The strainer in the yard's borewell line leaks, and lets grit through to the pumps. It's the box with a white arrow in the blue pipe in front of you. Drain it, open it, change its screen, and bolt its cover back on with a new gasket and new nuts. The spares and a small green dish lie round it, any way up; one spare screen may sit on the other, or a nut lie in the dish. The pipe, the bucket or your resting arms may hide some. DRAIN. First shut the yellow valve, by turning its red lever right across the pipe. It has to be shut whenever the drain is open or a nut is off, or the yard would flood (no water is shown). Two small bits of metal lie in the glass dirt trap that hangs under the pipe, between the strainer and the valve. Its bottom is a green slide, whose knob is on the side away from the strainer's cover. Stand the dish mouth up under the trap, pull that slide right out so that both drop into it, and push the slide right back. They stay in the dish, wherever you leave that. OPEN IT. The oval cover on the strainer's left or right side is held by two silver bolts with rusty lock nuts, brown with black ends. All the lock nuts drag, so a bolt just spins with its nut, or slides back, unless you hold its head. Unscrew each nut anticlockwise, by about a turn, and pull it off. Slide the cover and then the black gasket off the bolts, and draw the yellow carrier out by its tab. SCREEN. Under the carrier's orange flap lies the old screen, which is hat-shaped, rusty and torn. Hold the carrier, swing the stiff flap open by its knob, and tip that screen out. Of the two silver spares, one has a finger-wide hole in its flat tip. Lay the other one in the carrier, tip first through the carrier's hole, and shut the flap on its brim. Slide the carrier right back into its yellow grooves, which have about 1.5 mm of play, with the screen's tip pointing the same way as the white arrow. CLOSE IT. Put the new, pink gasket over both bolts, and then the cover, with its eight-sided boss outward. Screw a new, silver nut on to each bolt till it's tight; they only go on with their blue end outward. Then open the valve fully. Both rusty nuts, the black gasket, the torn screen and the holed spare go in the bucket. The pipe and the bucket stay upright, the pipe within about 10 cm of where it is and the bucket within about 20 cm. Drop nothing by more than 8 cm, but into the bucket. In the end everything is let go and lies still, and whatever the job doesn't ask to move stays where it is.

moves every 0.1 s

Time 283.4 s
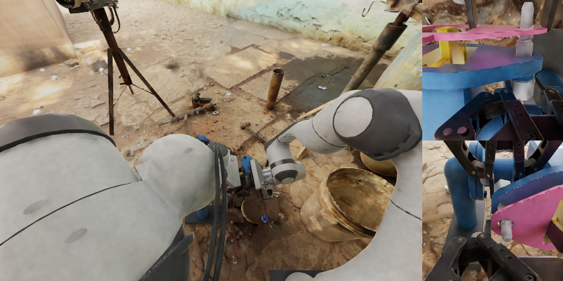C550 R517690336409541499497497600070e584550300 L502690332496600506503507400030e473540259

L502498500
R502500501 L502498500
R502500501 L502498500
R502500500 L502498500
L502498500
L502498500
L502498500
L502498500
L502498500
R502500499 L502498500
R503500499 L502498500
R503499499 L502498500
R503499499 L502498500
R503499499 L502498500
R503499499 L502498500
R503499499 L502498500
R503499499 L502498500
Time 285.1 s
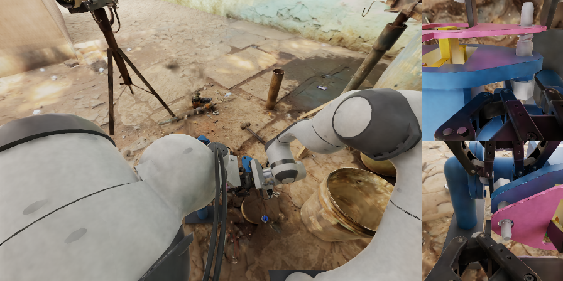C550 R518690336409541499497497600070e584550300 L502690332496600506503507400030e473540259

R502499499 L502498500
R502499499 L502498500
L502498500
L502498500
L502498500
L502498500
L502498500
R497499498 L502498500
R494499498 L502498500
R492499498 L502498500
R492499498 L502498500
R493499498 L502498500
R493499498 L502498500
R493499498 L502498500
R493499498 L502498500
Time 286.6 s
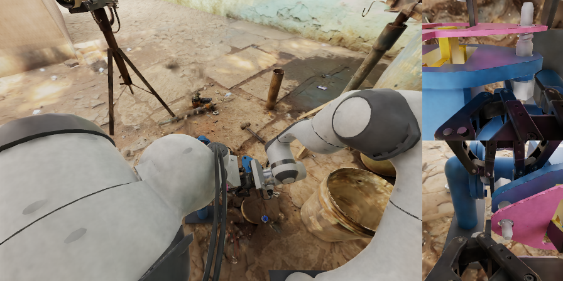C550 R518690336409541499497497600070e584550300 L502690332496600506503507400030e473540259

R494499499 L502498500
R496500499 L502498500
R498500500 L502498500
L502498500
L502498500
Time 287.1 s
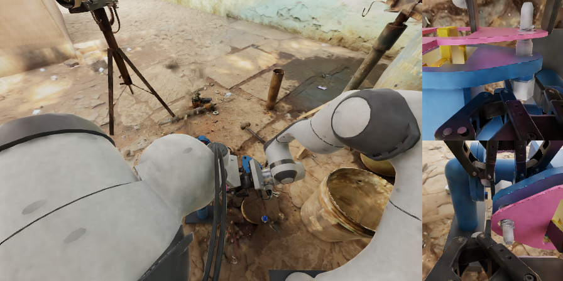C550 R517690336409541498497497600070e584550300 L502690332496600506503507400030e473540259

L502498501
L502498500
L502498500
L502498501
R497500500 L502498500
R493500500 L502498500
R491500500 L502498501
R490500500 L502498501
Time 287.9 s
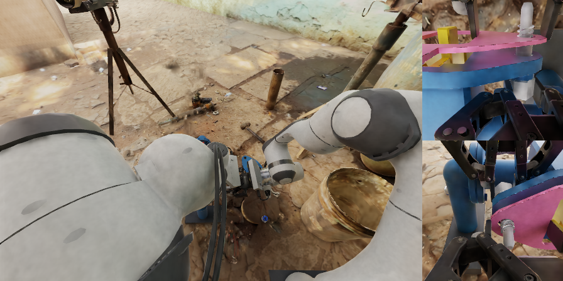C550 R515690336409541499498497600070e583550300 L502690332496600506503507400030e473540259

R489500500 L502498501
R488500500 L502498501
R488500500 L502499501
R491500500 L502499501
R494500500 L502499501
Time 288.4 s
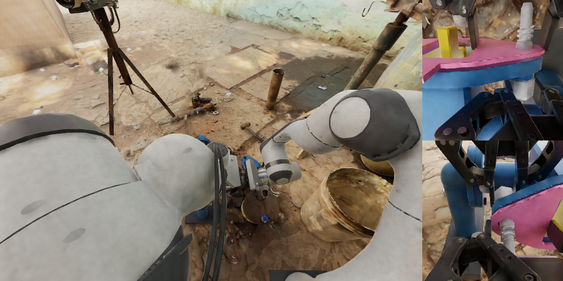C550 R512690336409542500498497600070e582550300 L502690332496600506503507400030e473540259

R496500500 L502499501
R496500500 L502499501
R496500500 L502499501
R496500500 L502499501
R497500500 L502499501
R497500500 L502499501
R497500500 L502499501
R498500500 L502499501
L502499501
L502499501
L502499501
R500500500 L502499501
R500500499500500499490 L502499501
L502499501
L502499501
R501500499500500499514 L502499501
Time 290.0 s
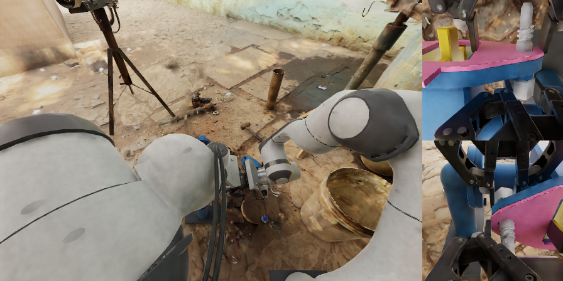C550 R512690336409542499498497600070e582550300 L502690332496600506503507400030e473540259

R501500499500500499509 L502499501
R501500499500500499509 L502499501
R502500500 L502499501
R504499502 L502499501
R504499501 L502499501
R504499501 L502499501
R504499501 L502499501
R504499501 L502499501
R504499501 L502499501
R504499501 L502499501
R511499501 L502499501
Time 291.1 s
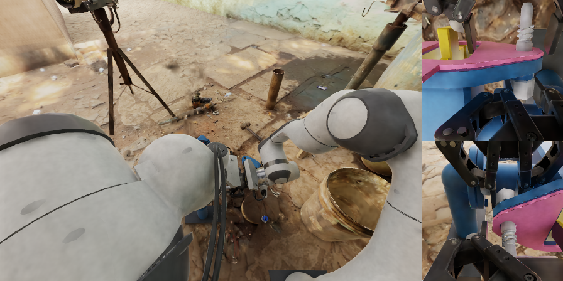C550 R511690335409542498497497600079e581550300 L502690332496600506503507400030e473540259

R518500501 L502499501
R524500501 L502499501
R527500500 L502499501
R535499499 L502499501
R542498498 L502499501
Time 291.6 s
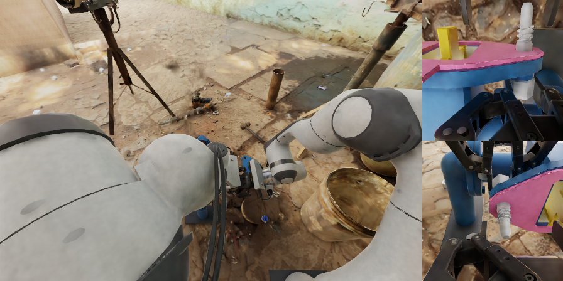C550 R520691337410544500499496600079e583549299 L502690332496600506503507400030e473540259

R537496498 L502499501
R536500507501496496500 L502499501
R534504516502494490500 L502499501
R522504516502494490500 L502499501
R520508523502492485500 L502499501
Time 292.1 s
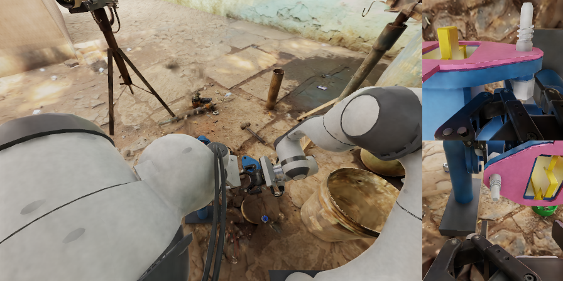C550 R533692341414550500496493600079e586547298 L502690332496600506503507400030e473540259

R520513526503491481500 L502499501
R524517531503490477500 L502499501
R525519534504490475500 L502499501
R527519535504490475500 L502499501
R528520536504490475500 L502499501
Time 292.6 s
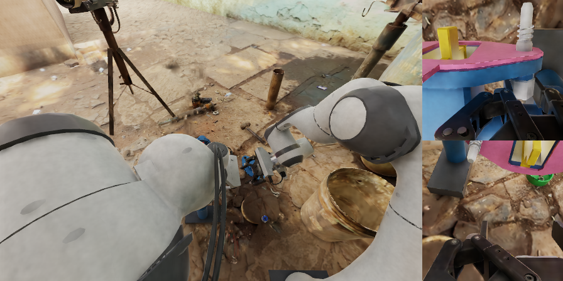C550 R541696352431572495483490598079e579546297 L502690332496600506503507400030e473540259

R529521536504490475509 L502499501
R530522536505490475509 L502499501
R530524537505490475507 L502499501
R530527537504490475500 L502499501
R530529537504490474500 L502499501
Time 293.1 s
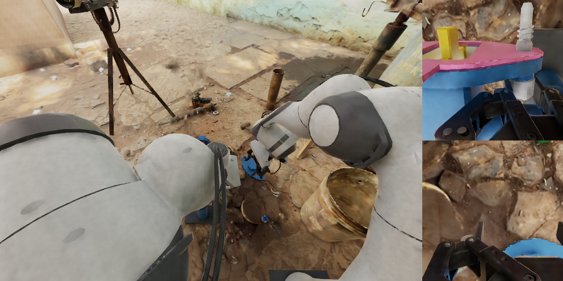C550 R552699365457590495469491594088e570547298 L502690332496600506503507400030e473540259

R531531538504490474500 L502499501
R529531537504490475500 L502499501
R527529533504491478500 L502499501
R524527529503492481500 L502499501
R518523521502494486500 L502499501
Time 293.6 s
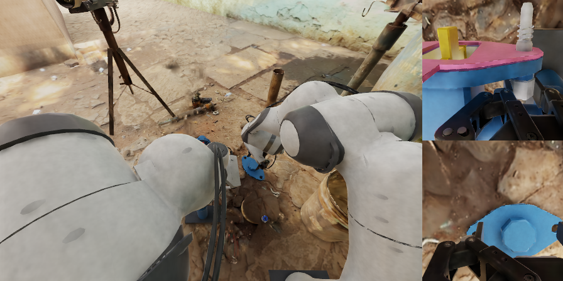C550 R560704376482598497458495591088e560553301 L502690332496600506503507400030e473540259

R516521518501495488500 L502499501
R515519516501495489500 L502499501
R515518515501496490500 L502499501
R514517514501496490500 L502499501
R513517513501496491500 L502499501
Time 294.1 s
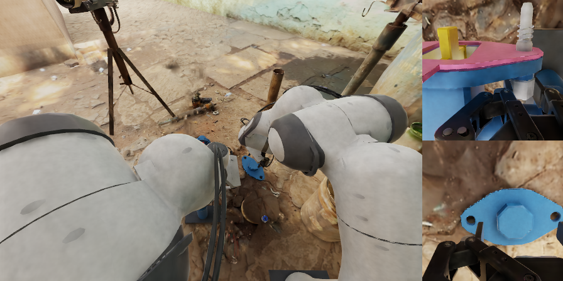C550 R564706380491600499455497589088e556557302 L502690332496600506503507400030e473540259

R512516512501496491500 L502499501
R511516512501496491500 L502499501
R511516511500496492500 L502499501
R509515509500496493500 L502499501
R507514507500497495500 L502499501
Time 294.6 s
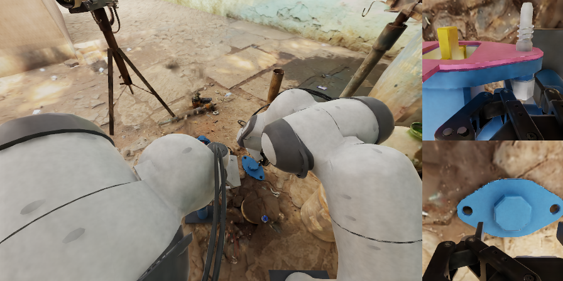C550 R565707383497600500453498588088e553559303 L502690332496600506503507400030e473540259

R506513505500497496500 L502499501
R506513504500497496500 L502499501
R506512503499498496500 L502499501
R506512503499498496500 L502499501
R504511503499498497500 L502499501
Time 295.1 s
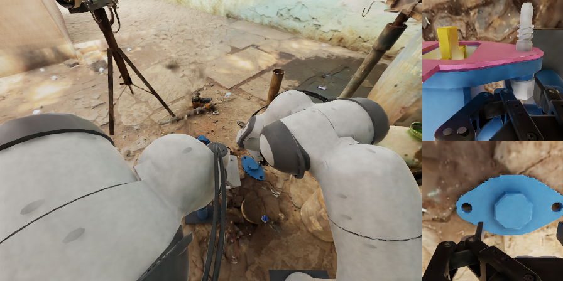C550 R567709383499600500452500587088e553560303 L502690332496600506503507400030e473540259

R502509502 L502499501
R501505502 L502499501
L502499501
R500498500 L502499501
R500497499 L502499501
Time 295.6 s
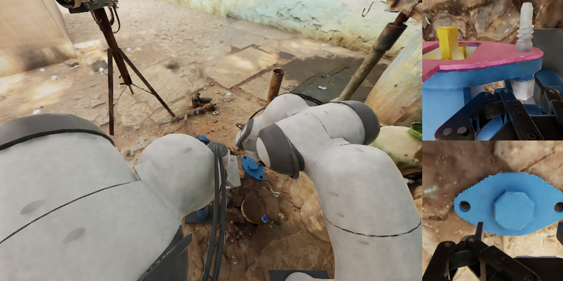C550 R567711384501600500450501587088e552563304 L502690332496600506503507400030e473540259

R500497498 L502499501
R499497498 L502499501
R499497498 L502499501
R499497498 L502499501
R499497498 L502499501
R499497498 L502499501
R499498498 L502499501
R499498497 L502499501
R499498497 L502499501
R499499497 L502499501
R499499497 L502499501
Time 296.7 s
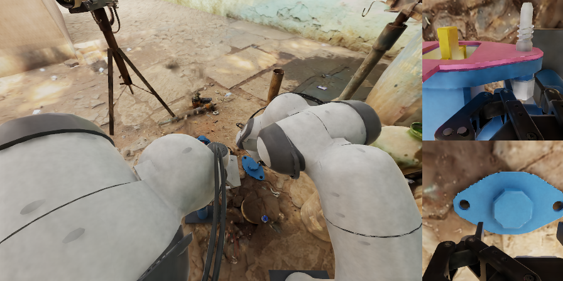C550 R567711385501600500451500587088e552563304 L502690332496600506503507400030e473540259

R499500497 L502499501
R499500498 L502499501
L502499501
L502499501
L502499501
R499514500 L502499501
R500525499 L502499501
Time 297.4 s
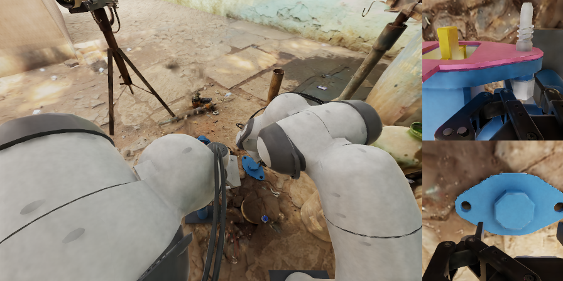C550 R567711384501600500451501587088e552562304 L502690332496600506503507400030e473540259

R500527500 L502499501
R502533503 L502499501
R503534508 L502499501
R503531512503501500500 L502499501
R503530514504501500500 L502499501
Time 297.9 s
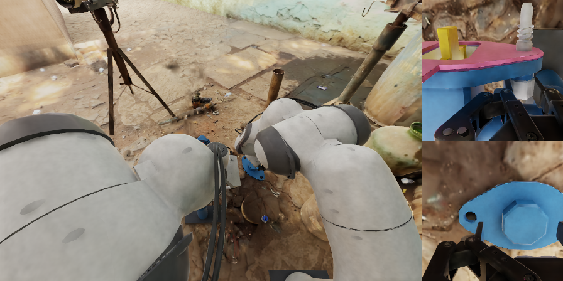C550 R566718380501600497450504587088e552567306 L502690332496600506503507400030e473540259

R502527514504501500500 L502499501
R502525514504501501500 L502499501
R502520514504501501500 L502499501
R502519514504502501500 L502499501
R502519513503501501500 L502499501
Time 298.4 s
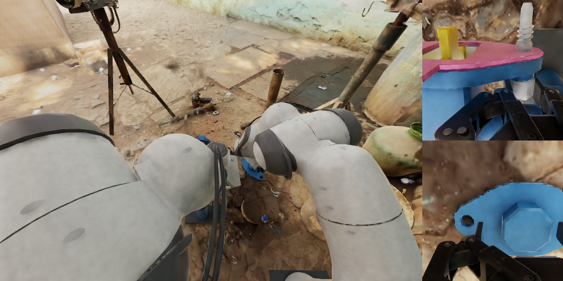C550 R567723381502600497450504586088e552571308 L502690332496600506503507400030e473540259

R502520513503501501500 L502499501
R501521512503501501500 L502499501
R502519512504501501500 L502499501
R502517512504502501500 L502499501
R502514512504502501500 L502499501
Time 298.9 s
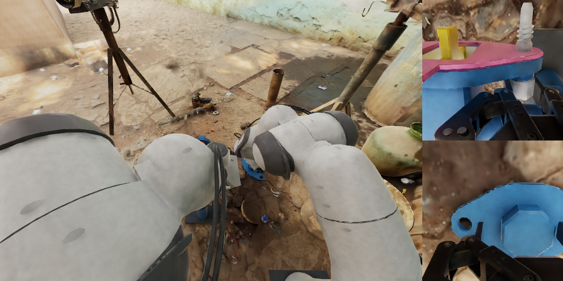C550 R567726381502600497450504586088e552573308 L502690332496600506503507400030e473540259

R501512512503502501500 L502499501
R501511512503501501500 L502499501
R501511511503501501500 L502499501
R502511509503501501500 L502499501
R502509506 L502499501
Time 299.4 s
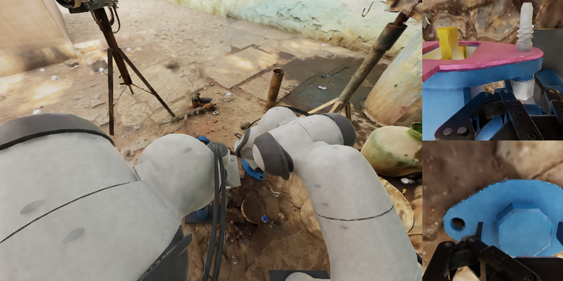C550 R567728383501600499451501587088e553575309 L502690332496600506503507400030e473540259

R501505503 L502499501
R500501502501499500460 L502499501
R499498501500499500460 L502499501
R498497500500499500460 L502499501
R499497499500499500460 L502499501
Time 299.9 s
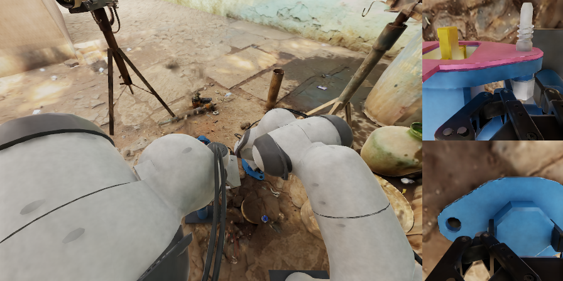C550 R567729385501600500451500587064e553577310 L502690332496600506503507400030e473540259

R499498497500500500460 L502499501
R499495496499500500460 L502499501
R500495497499500500460 L502499501
R500495497 L502499501
R500495497 L502499501
R500495497 L502499501
R500495497 L502499501
R500495497 L502499501
R500495497 L502499501
R500495497 L502499501
R500495497 L502499501
R500496496 L502499501
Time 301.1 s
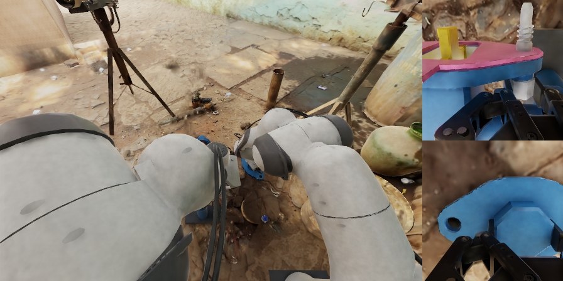C550 R567729385501600501451500587064e553577310 L502690332496600506503507400030e473540259

R500497495 L502499501
R501498496 L502499501
R501499497 L502499501
R501499498 L502499501
L502499501
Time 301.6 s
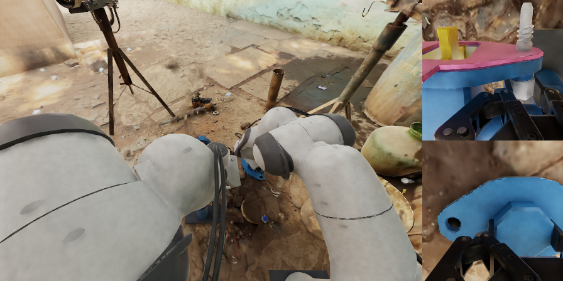C550 R567728384500600500452501587064e553575310 L502690332496600506503507400030e473540259

L502499501
L502499501
L502499501
L502499501
L502499501
L502499501
R500483501 L502499501
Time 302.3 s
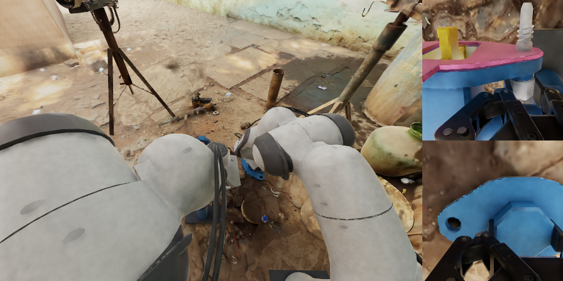C550 R567727384501600500451501587064e553574309 L502690332496600506503507400030e473540259

R500465500 L502499501
R495452496496501504490 L502499501
R490445490493503508490 L502499501
R486454484488506513490 L502499501
R484467480485508516490 L502499501
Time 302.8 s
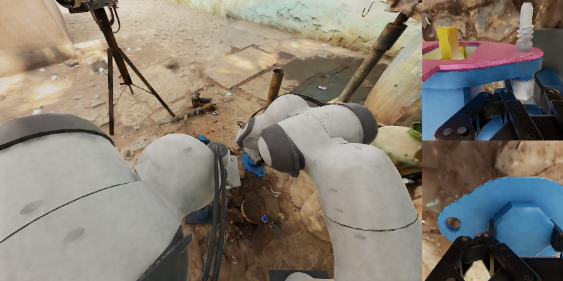C550 R564713381493599491453505588064e555565306 L502690332496600506503507400030e473540259

R484479479484509519490 L502499501
R481487482484511521490 L502499501
R478491486485511523490 L502499501
R475491490487511524490 L502499501
R474491493488511525490 L502499501
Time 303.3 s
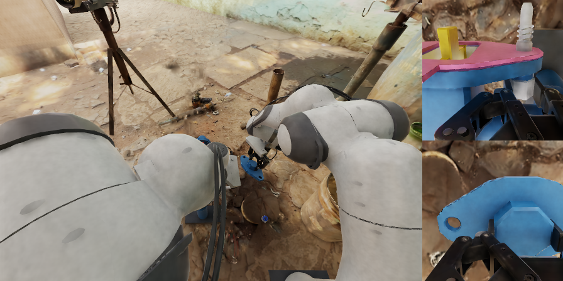C550 R558706370468590471461515591064e565561306 L502690332496600506503507400030e473540259

R474491494490511525490 L502499501
R475491495491511526490 L502499501
R476493495492511527490 L502499501
R477494496493512527490 L502499501
R478496497494512527490 L502499501
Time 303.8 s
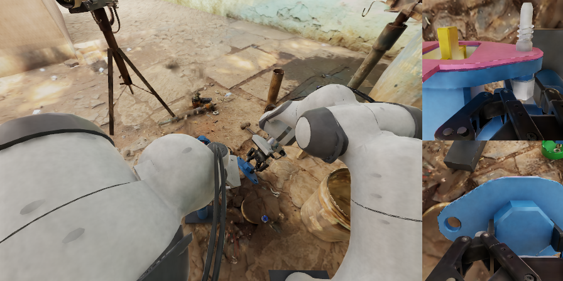C550 R550700363439571466467516593064e576562308 L502690332496600506503507400030e473540259

R479496497496513528490 L502499501
R479496497497513528490 L502499501
R479495496498514528490 L502499501
R480495494499514528490 L502499501
R480494494500515528490 L502499501
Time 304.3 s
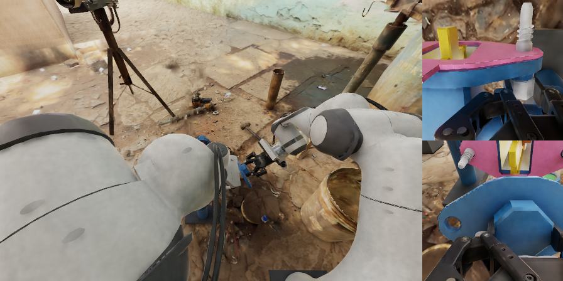C550 R543696358415545473475511596064e587567309 L502690332496600506503507400030e473540259

R481493494501515527490 L502499501
R487496499501512520490 L502499501
R488496500501511518490 L502499501
R488496501502511517490 L502499501
R488495502502511517490 L502499501
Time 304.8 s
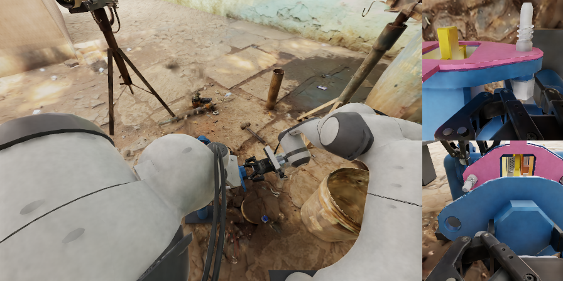C550 R538693354404523483483504598063e595572309 L502690332496600506503507400030e473540259

R491498503501510513490 L502499501
R494499504500509511490 L502499501
R494499505500509511490 L502499501
R494498504501509512490 L502499501
R494499504501509512490 L502499501
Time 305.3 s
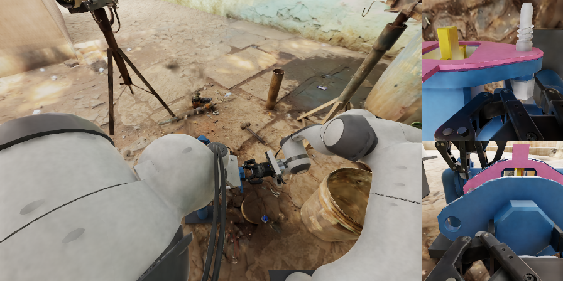C550 R535691352401512488488501599063e598574309 L502690332496600506503507400030e473540259

R494499503500509512490 L502499501
R496501505500508510490 L502499501
R498502507500507507490 L502499501
R499503509500506504490 L502499501
R500502510499505503490 L502499501
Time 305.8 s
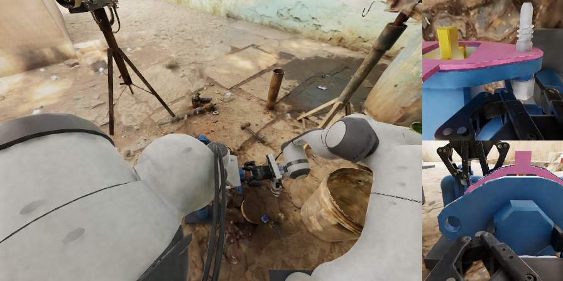C550 R534690350400504492492500600063e601577309 L502690332496600506503507400030e473540259

R499502510499505503490 L502499501
R500502510499505503490 L502499501
R500503508499504502490 L502499501
R501504506499503501490 L502499501
R501505504 L502499501
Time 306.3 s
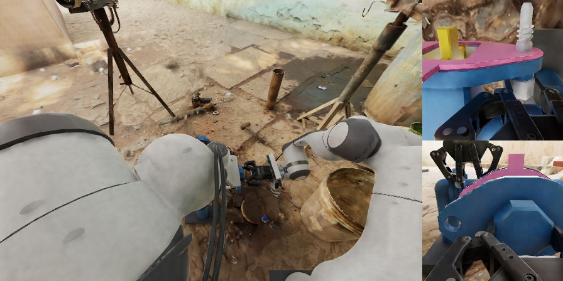C550 R534690352400501496496500600063e603578309 L502690332496600506503507400030e473540259

R500504504 L502499501
R499503503 L502499501
R499502502 L502499501
L502499501
L502499501
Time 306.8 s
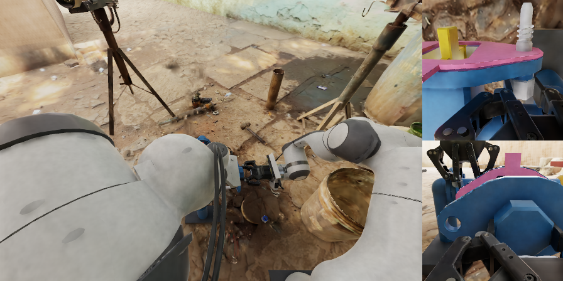C550 R534691353400501497497500600063e603580309 L502690332496600506503507400030e473540259

R500502499 L502499501
R500502499 L502499501
R499501498 L502499501
L502499501
R499500498 L502499501
R499500498 L502499501
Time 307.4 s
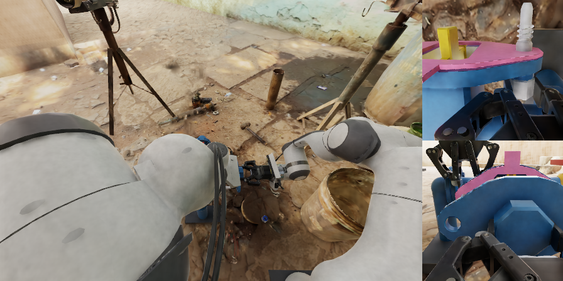C550 R534691353400501497497500600063e603579309 L502690332496600506503507400030e473540259

L502499501
L502499501
L502499501
L502499501
L502499501
L502499501
R495493499498500500490 L502499501
R490486499496500500490 L502499501
R487486500496500500490 L502499501
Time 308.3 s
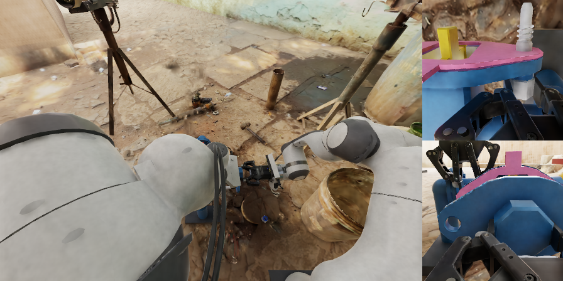C550 R532690352400501496496503600063e602579309 L502690332496600506503507400030e473540259

R485487501 L502499501
R489490502 L502499501
R493493502 L502499501
R497495502 L502499501
R499496502 L502499501
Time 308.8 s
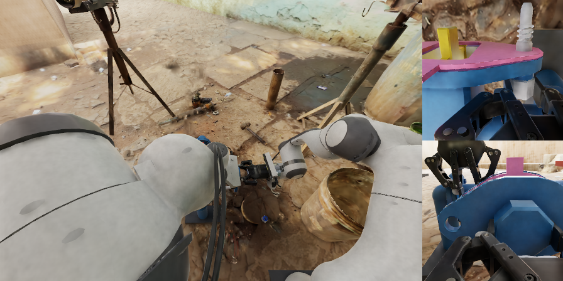C550 R529689352400501495495504600063e601577309 L502690332496600506503507400030e473540259

R497496503 L502499501
R494496502 L502499501
R492496501 L502499501
R490497501 L502499501
R489497501 L502499501
